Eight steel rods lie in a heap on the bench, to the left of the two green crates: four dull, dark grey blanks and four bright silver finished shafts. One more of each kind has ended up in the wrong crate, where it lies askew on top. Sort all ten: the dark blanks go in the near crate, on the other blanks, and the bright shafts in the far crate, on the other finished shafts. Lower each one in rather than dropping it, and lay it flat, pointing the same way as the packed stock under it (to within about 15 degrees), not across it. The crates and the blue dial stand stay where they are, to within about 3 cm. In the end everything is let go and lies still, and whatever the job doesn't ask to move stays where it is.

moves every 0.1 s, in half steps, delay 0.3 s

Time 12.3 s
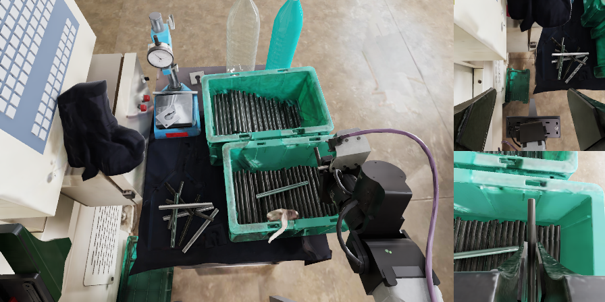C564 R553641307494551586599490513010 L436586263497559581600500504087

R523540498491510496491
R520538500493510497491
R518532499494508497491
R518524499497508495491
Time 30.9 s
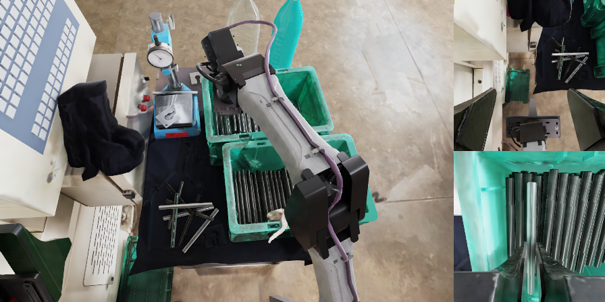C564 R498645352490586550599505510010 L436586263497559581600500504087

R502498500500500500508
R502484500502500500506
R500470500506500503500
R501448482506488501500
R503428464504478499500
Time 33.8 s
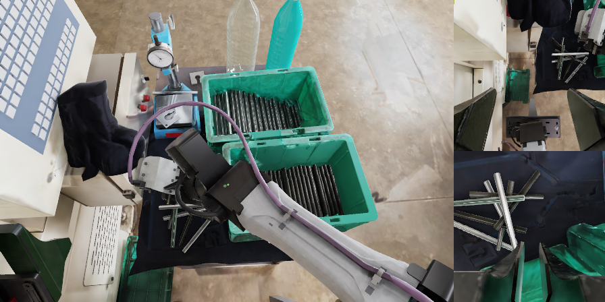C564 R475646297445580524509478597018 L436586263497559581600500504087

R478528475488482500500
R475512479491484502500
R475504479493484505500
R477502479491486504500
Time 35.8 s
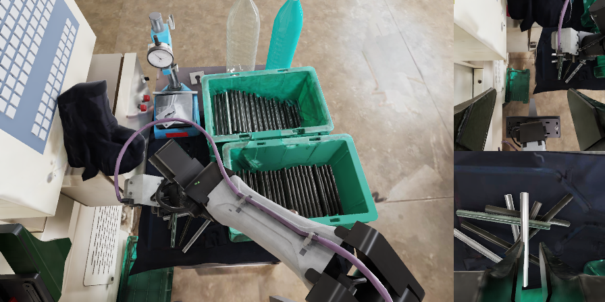C564 R468659294447584508494487599018 L436586263497559581600500504087

R504496501
R502496500
R502496502
R502494502
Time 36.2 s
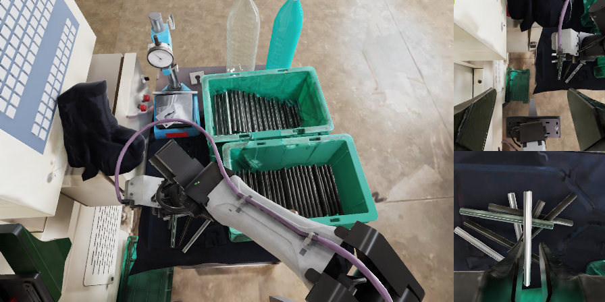C564 R468659293447585507493488599018 L436586263497559581600500504087

R502494502
R502494502
R502496502
R502496502
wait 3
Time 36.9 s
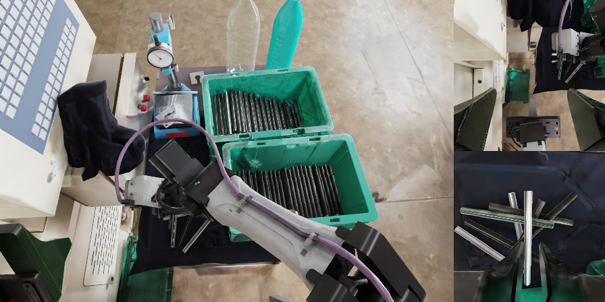C564 R468659293447584507493487599018 L436586263497559581600500504087

hold
R498514498499500496509
R495528493497498493509
R495538495496498491506
R496548497494498491500
R498554498492500488500
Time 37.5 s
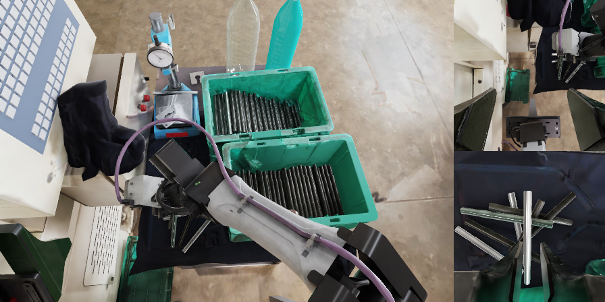C564 R468658293447584507493487599026 L436586263497559581600500504087

R498556500492500488500
R498546502494500491500
R496534501495500493500
R495528503497500493500
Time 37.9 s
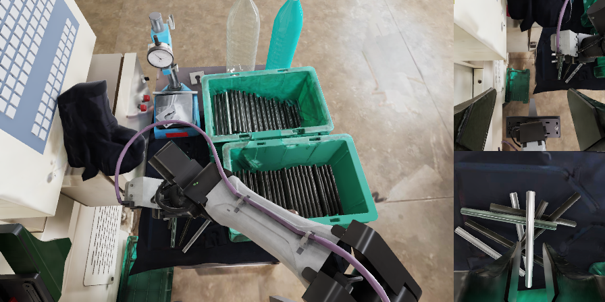C564 R468662293449586505493489599026 L436586263497559581600500504087

R495526503497500495500
R495528503497500493500
R496528501497500493500
R498526502497500495500
R500516498
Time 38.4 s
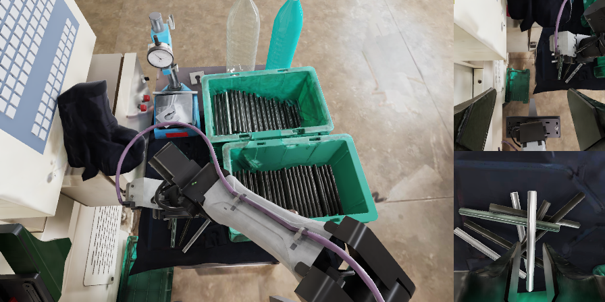C564 R468663293449586505493490599026 L436586263497559581600500504087

R498504500500500498474
R498500502500500500473
R500502500500500500485
R505508495498500498491
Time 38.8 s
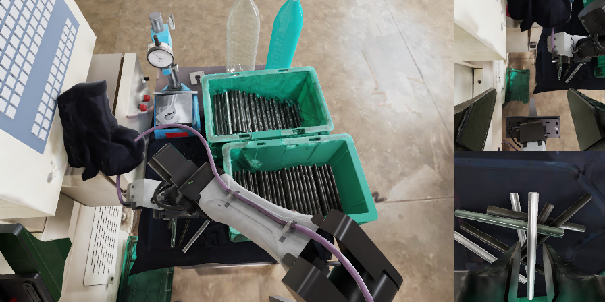C564 R467665293451587504492491599013 L436586263497559581600500504087

R505504497498500498491
R505504497498500498491
R503488494502500502491
R501470494505500505491
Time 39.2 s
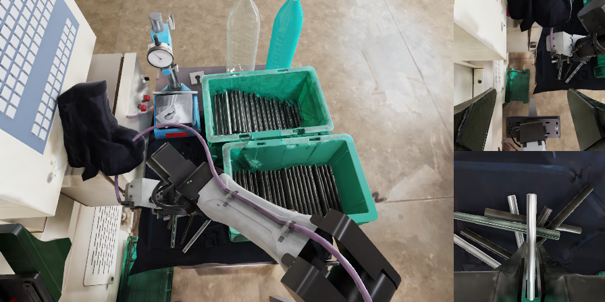C564 R467665293451587504492491599010 L436586263497559581600500504087

R501442492510498512491
R500414492515498517491
R499416494513498517491
R494430499512500514491
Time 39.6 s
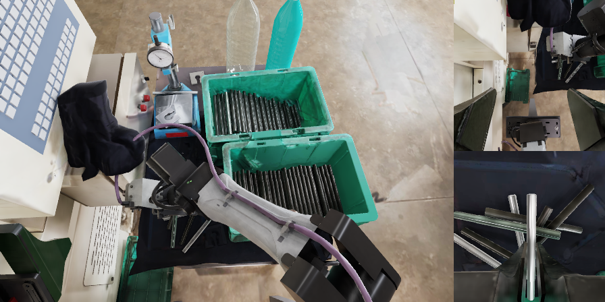C564 R468665293451587504492491599010 L436586263497559581600500504087

R498458500506500509491
R498474498505500507491
R498474498505500507491
R500476500505500505490
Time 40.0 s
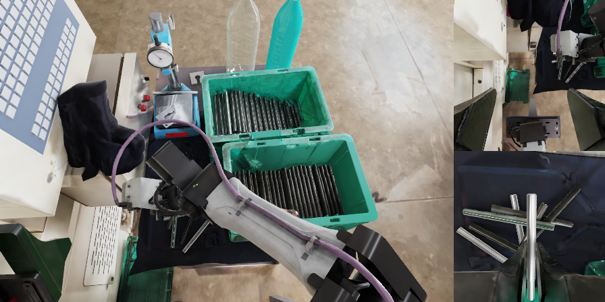C564 R467658292447585507492486599010 L436586263497559581600500504087

R498474500505500507490
R498478502505500505491
R498486500
R498496502
hold
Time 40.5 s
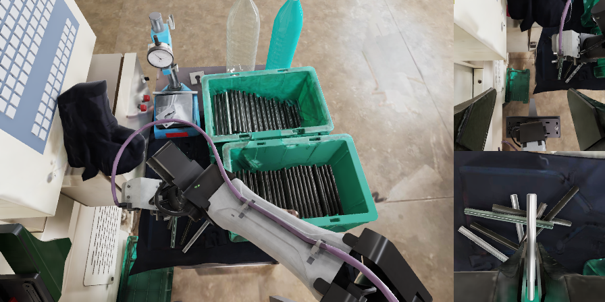C564 R467655292445583509492485599010 L436586263497559581600500504087

R500504502
R500504502
R500504502
hold
R497502504
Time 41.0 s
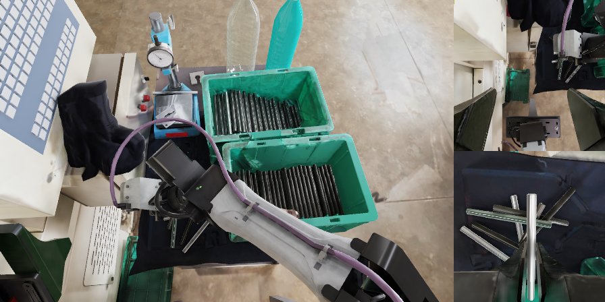C564 R467655292445583509492484598010 L436586263497559581600500504087

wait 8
R502472498499506504490
R505442495501512506490
R515404495502526509490
R523366496504538513490
R531360510504548513490
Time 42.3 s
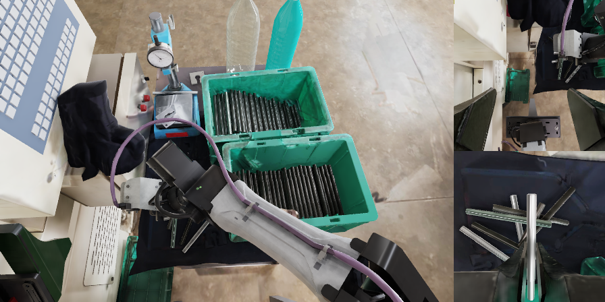C564 R467654292445583510494484599010 L436586263497559581600500504087

R536372523500554512490
R548408538495558507490
R558438548489560504490
R566452561487562502490
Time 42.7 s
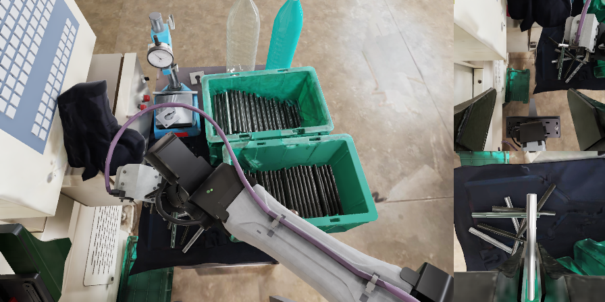C564 R469636294441577523513481597010 L436586263497559581600500504087

R566456572487562504490
R561462577489562504490
R556478578487560504490
R554496578484560501490
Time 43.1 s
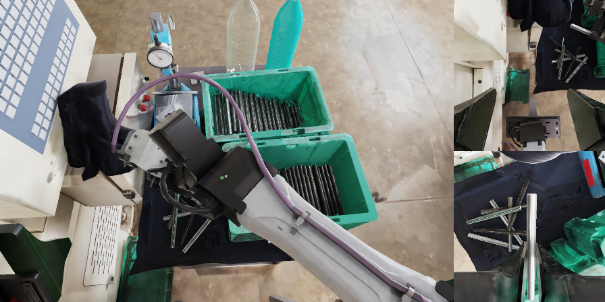C564 R475627302447576536540485590010 L436586263497559581600500504087

R556502580482560501490
R556502582483560503490
R558500582485560505490
R558502580485560505490
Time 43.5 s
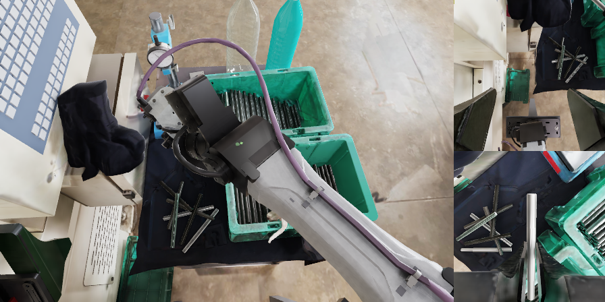C564 R482624317457576548568492573010 L436586263497559581600500504087

R556504580485558505490
R556508580485558505490
R556512578485558505490
R557520576487558506490
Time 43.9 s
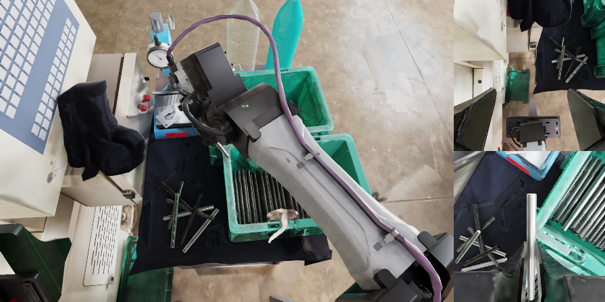C564 R488623329466577554584498555010 L436586263497559581600500504087

R557524576487556506490
R551530577489548506490
R544534580493540507490
R536530556493528503490
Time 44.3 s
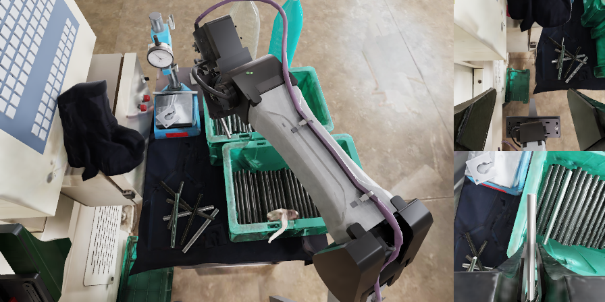C564 R493624343477578559595505531010 L436586263497559581600500504087

R535546541490520498490
R536560535489514496490
R532550526489512496490
R530558522487510493490
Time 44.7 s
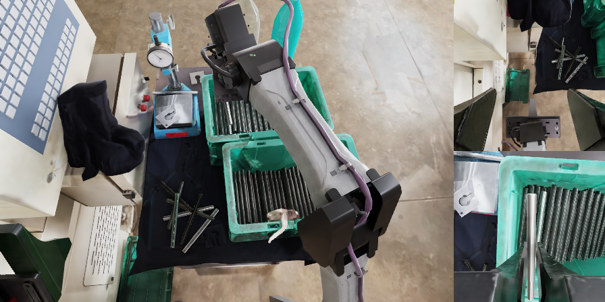C564 R497629353483578560598509517010 L436586263497559581600500504087

R525556519489508494490
R521550508489506494490
R520546502489506494490
R520538500489506494490
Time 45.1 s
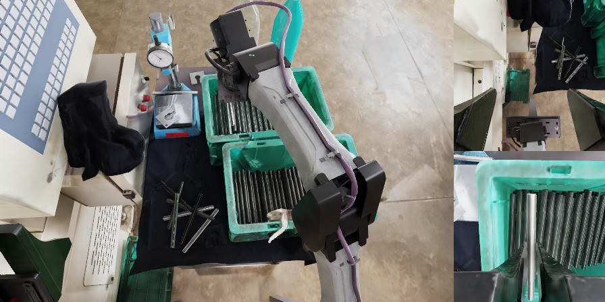C564 R499637356486581557599508513010 L436586263497559581600500504087

R520538500489506494490
R520538500489506494490
R520536500491506494490
R520528500491506494490
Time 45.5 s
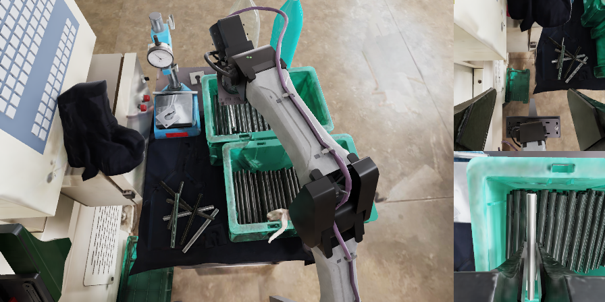C564 R499640356486582555599507513010 L436586263497559581600500504087

R520524500493506495490
R520526500493506495490
R520524500493506495490
R520524500493506495514
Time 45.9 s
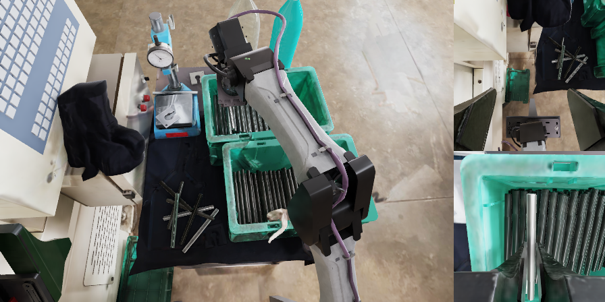C564 R499642357487583554599507513010 L436586263497559581600500504087

R520524500493504495507
R517518497493504497506
R511510496494502497500
R511512496494500497500
R511510496494500497500
R509510496
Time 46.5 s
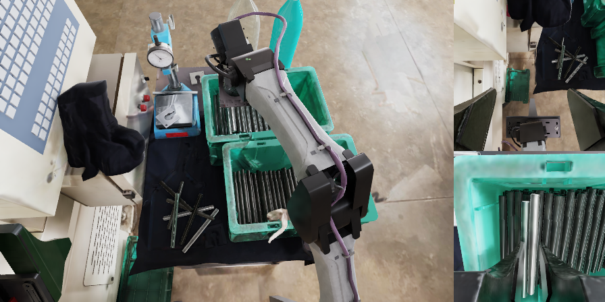C564 R500643357488584554599507511018 L436586263497559581600500504087

R509498496498500498500
R505484495502500500500
R490460478506498501500
R483438462507500503500
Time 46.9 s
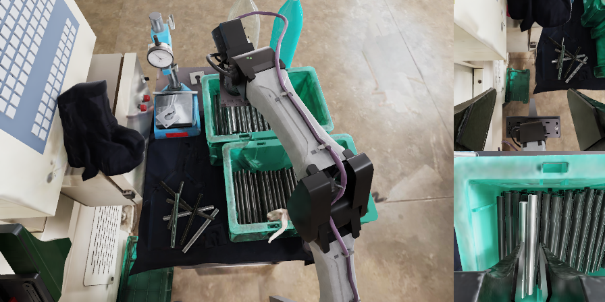C564 R502643357489584553599507509018 L436586263497559581600500504087

R473426438511502504500
R464414420517504507500
R451402413522504510500
R433398422530504516500
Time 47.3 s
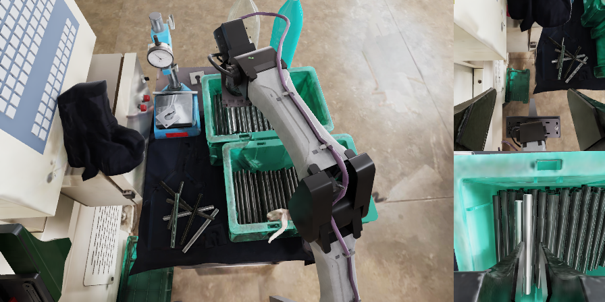C564 R503643355491585552600506508018 L436586263497559581600500504087

R429400434537504519500
R431410436537506521500
R431420436538508524500
R430424440540510526500
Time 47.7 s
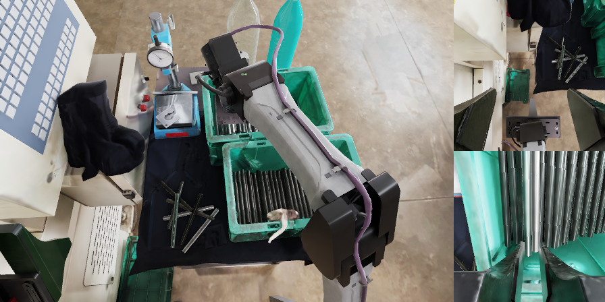C564 R499639339494585553600503506018 L436586263497559581600500504087

R431432434538510527500
R427452423532506526500
R425460433534508527500
R430462442535510529500
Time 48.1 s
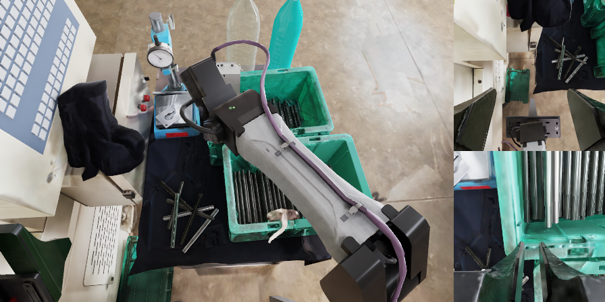C564 R492635328494579562600505503018 L436586263497559581600500504087

R430464448537512531500
R432466448538512534500
R432468450538512536500
R432472450536512535500
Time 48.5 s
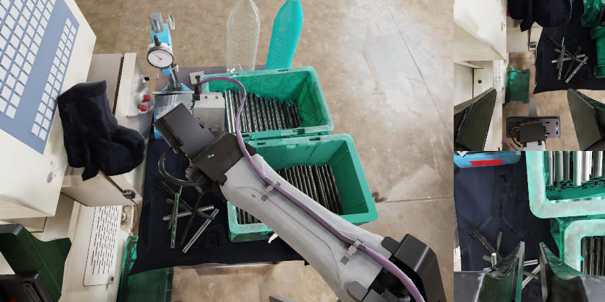C564 R485641315494575566600506502018 L436586263497559581600500504087

R432476452534512535500
R434478453532512535500
R438488454529510532500
R439498456525508527500
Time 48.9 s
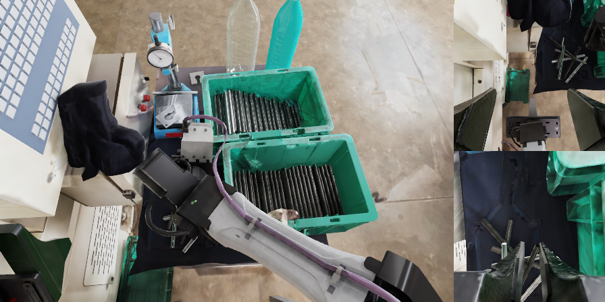C564 R478647305494568573600509499018 L436586263497559581600500504087

R445508459522506525500
R455506471516506521500
R464512477512504514500
R468510484508502512500
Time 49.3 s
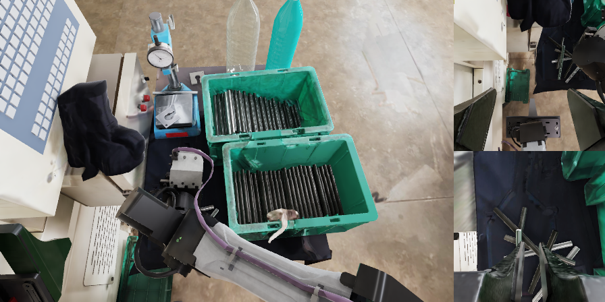C564 R471652296493561579599514498018 L436586263497559581600500504087

R469510482508498510500
R467508481506496509500
R469502482506496511500
R470500484506496511500
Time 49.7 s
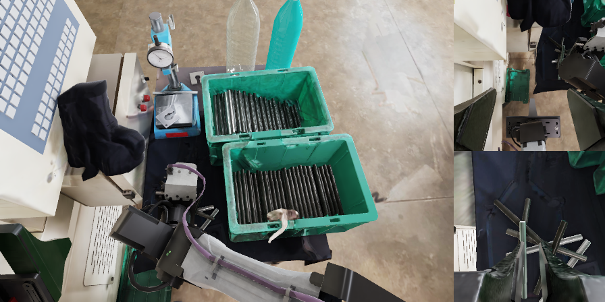C564 R470657294496561579599512496018 L436586263497559581600500504087

R470498484506496511500
R470496484506496511500
R470498484506496509500
R472496485506496509500
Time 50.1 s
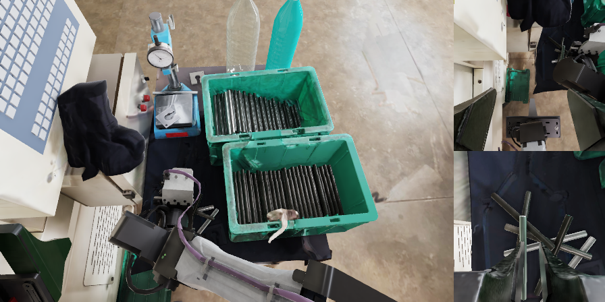C564 R469660293496562578599510497018 L436586263497559581600500504087

R472488489508496512500
R473482491508496514500
R473478491507498516500
R473478491508498514500
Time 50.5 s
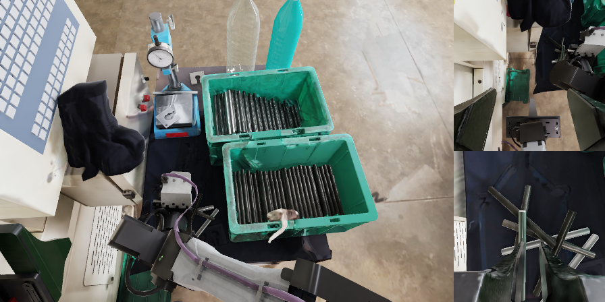C564 R469663292497563578600508497018 L436586263497559581600500504087

R475478491508498514500
R475478491508496514500
R477480494508498514500
R486484497506498511500
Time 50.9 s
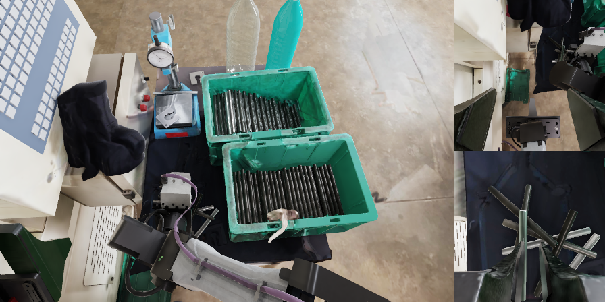C564 R468662292496562578600509497018 L436586263497559581600500504087

R494486499503500507500
R498486500
R498484500
R498484500
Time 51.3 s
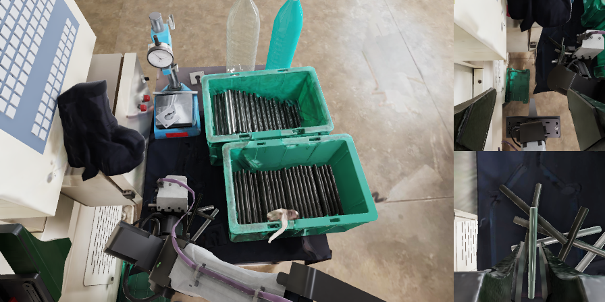C564 R465662291493560580599513499018 L436586263497559581600500504087

R498486500
R500492500
hold
hold
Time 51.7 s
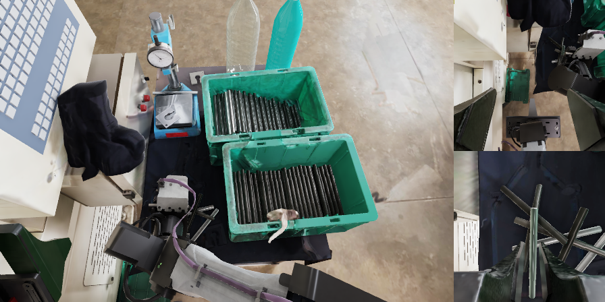C564 R465660291492559580599515499018 L436586263497559581600500504087

hold
R501518506499502496509
R500536512498502491509
R499546514496504489506
R497554516494504487500
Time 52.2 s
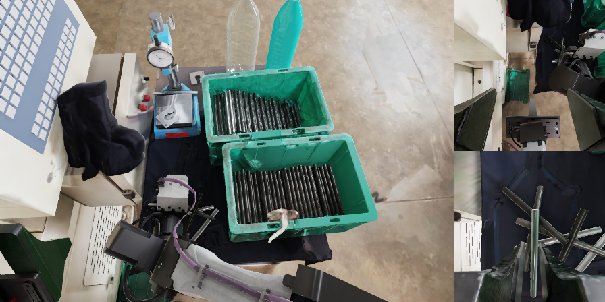C564 R465660291492559580599515499023 L436586263497559581600500504087

R497554516496504487500
R500546512496502489500
R502536511498502491500
R502528511497502493500
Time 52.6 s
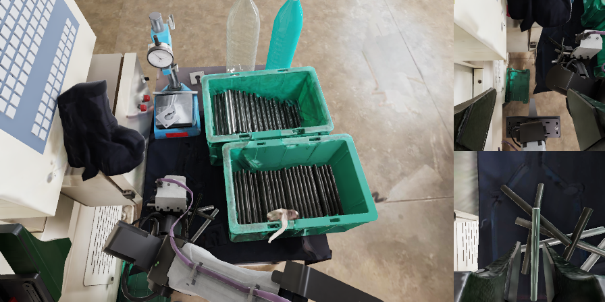C564 R464664292494560580599512499026 L436586263497559581600500504087

R502526513497502493500
R502526513497502493500
R502526513497502493500
R502526511497502493500
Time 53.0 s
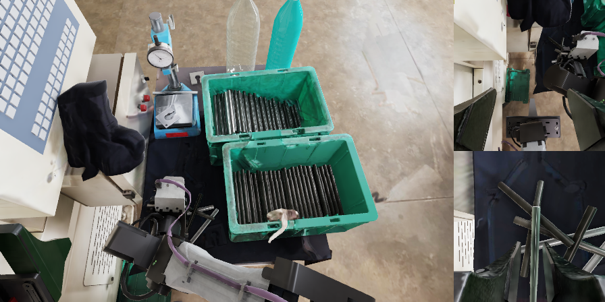C564 R464665292494561579599511499026 L436586263497559581600500504087

R504524509497502493500
R503514505
R502504502500500498474
R500500500500500500474
R500500500500500500487
